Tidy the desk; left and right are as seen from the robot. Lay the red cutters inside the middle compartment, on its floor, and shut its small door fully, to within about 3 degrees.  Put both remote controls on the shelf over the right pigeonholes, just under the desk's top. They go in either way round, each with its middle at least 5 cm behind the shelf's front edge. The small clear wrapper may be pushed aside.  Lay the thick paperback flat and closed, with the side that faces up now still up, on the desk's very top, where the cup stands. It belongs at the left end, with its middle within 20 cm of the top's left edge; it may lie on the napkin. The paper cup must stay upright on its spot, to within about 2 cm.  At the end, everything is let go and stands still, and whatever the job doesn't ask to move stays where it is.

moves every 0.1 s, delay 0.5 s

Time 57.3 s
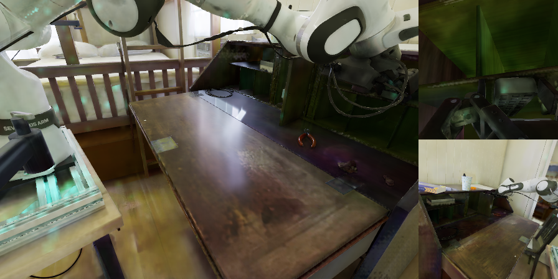C528 R624537385567572515479499598064e464480366

R408499488496496506507
R405511492493492510507
R413522498488484514505
R424526500485478515500
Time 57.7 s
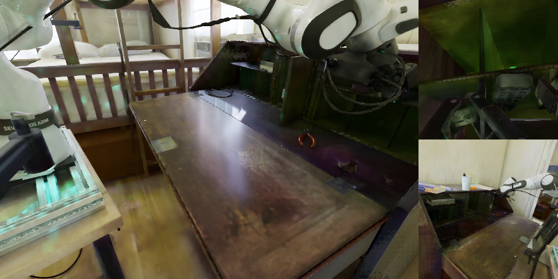C528 R618534383568571516478499598064e461469361

R435531500484471517500
R445533498486467516500
R456535495491463513500
R466539493496461510500
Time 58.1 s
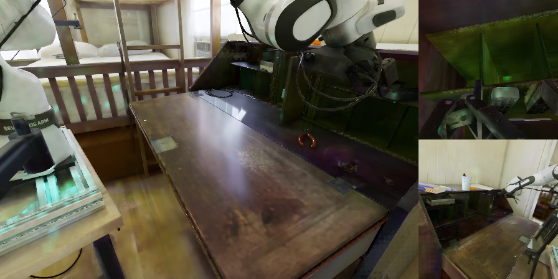C528 R600533380564575518474500596071e452452354

R477542492502461505500
R486544493507463501500
R493539497510469497500
R497534500511475495500
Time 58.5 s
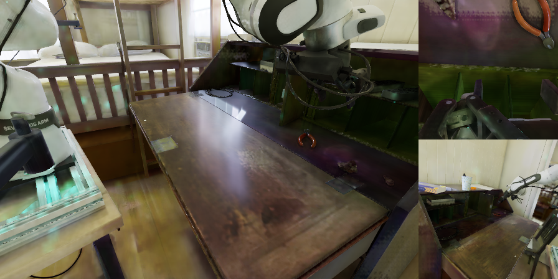C528 R582542381544587523446505584071e446448347

R500523503509482495500
R501515504507488495500
R503506504504493497500
R503501502501497498500e502504500
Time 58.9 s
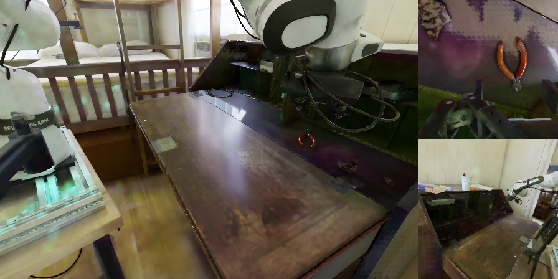C528 R572554379524590536418499557071e446455336

R503498501e501498503
R502497500
R502498500
R501498499
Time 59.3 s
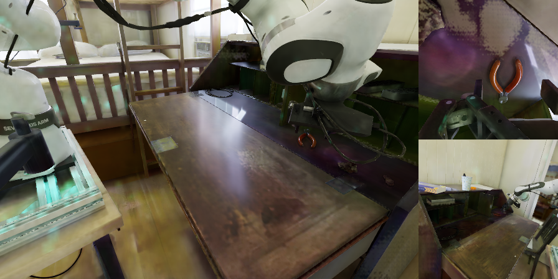C528 R570562379519585549408498540071e447466329

R501498499
R501499498
R500499498
R500500497
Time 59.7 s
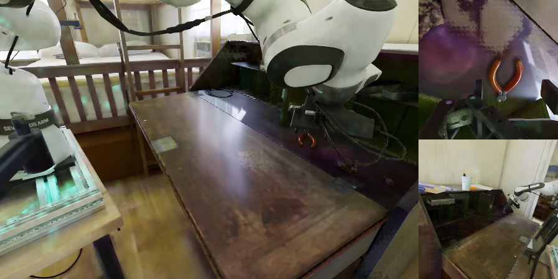C528 R571563379519584551407499537071e447468328

R499501497
R499501497
R499501499
hold
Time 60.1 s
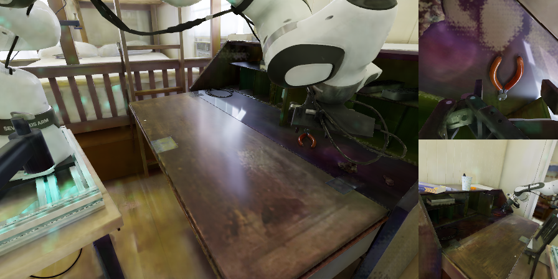C528 R571562380520584551407499537071e448468328

hold
hold
hold
R500507504
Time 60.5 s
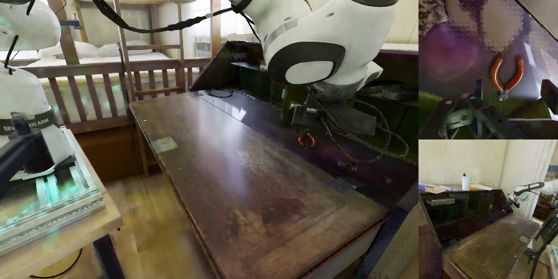C528 R571562379520584550407499538071e448467329

R501513507501502500500
R503520512501503500500
R505526516501504499500
R507525517501504499500
R507524517501503499500
R507516512502502499500
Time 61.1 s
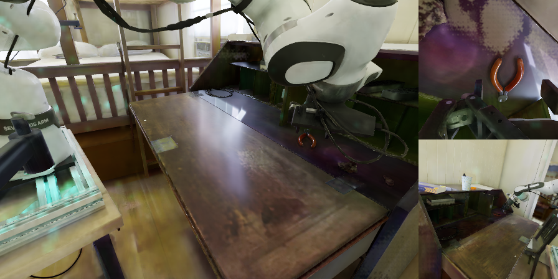C528 R571563379519585549407499538071e448467329

R506510507
R506505503
R506504501
R506504501
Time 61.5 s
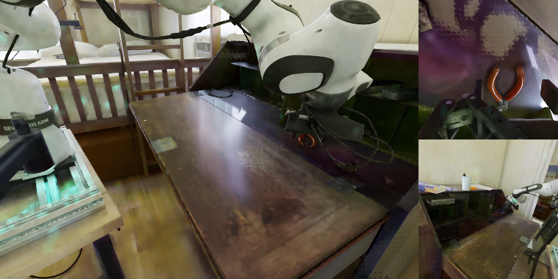C528 R571568383520585548409499540071e450468331

R506504502
R506503502501501498460
R505502502501501499460
R503501502501500499460
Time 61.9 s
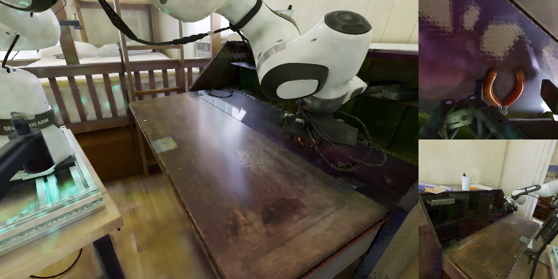C528 R571571385520585548409498541071e451470332

R502499502500500499460
R501500501500499500460
R500500501500499500460
R500500501500500500460
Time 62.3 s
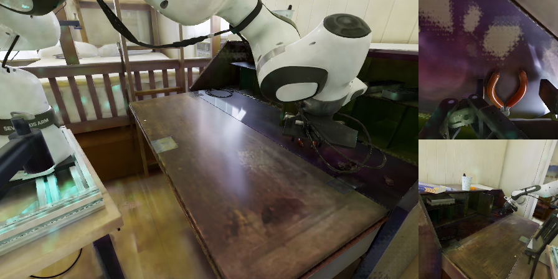C528 R572572385521585549409499542063e451470332

R499500500500500500460
hold
hold
hold
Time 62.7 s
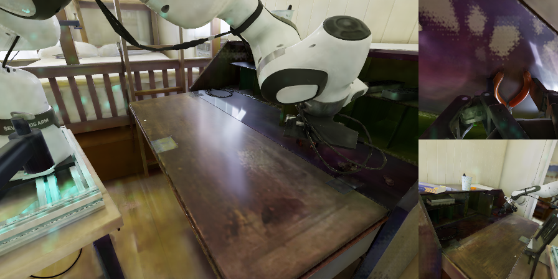C528 R573572385522584549409499542047e451471332

hold
R498491499
R497483499
R489473498
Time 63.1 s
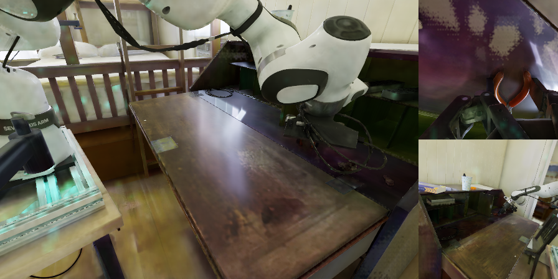C528 R573572385522584549409499542047e451472331

R481465497499501500490
R460471493498503501490
R442479489496505501490
R424491490495508500490
R411500492495509500490
R407501507495512500490
R408500520495513500490
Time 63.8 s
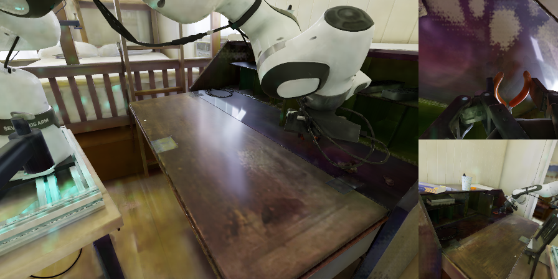C528 R573566385524583551410499543047e449469329

R420495539495515499490
R432491551495517499490
R452488562496519498490
R470487567496521497490
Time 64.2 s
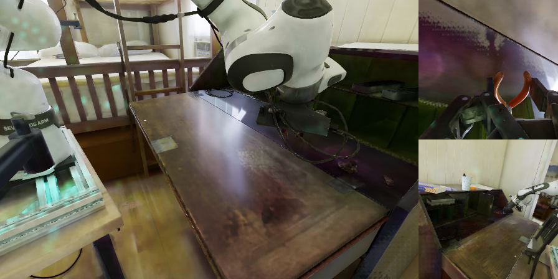C528 R557563384529582549413501550047e439458325

R494486567495522495490
R514483567495523493490
R536481563497524491490
R552480560498525489490
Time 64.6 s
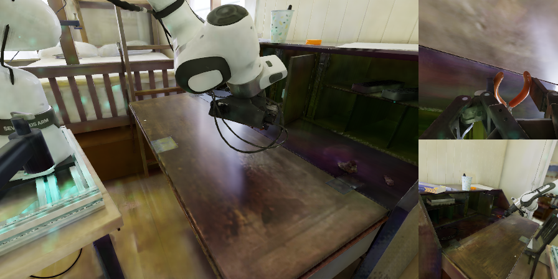C528 R537563399537580547420501560047e434446330

R567483553500523489490e512515602
R576488548501521489490e513528592
R580494539501516491490
R581501531501512493490
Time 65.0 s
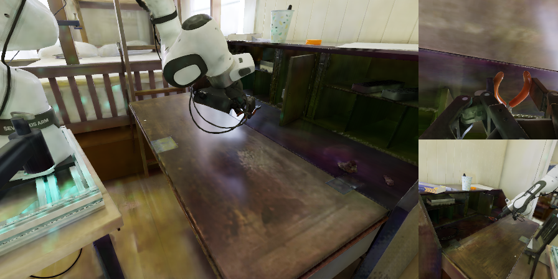C528 R532564424546579540433501574047e440438357

R581507523500508495490
R582509520500505498490
R581507521500503498490
R580505524
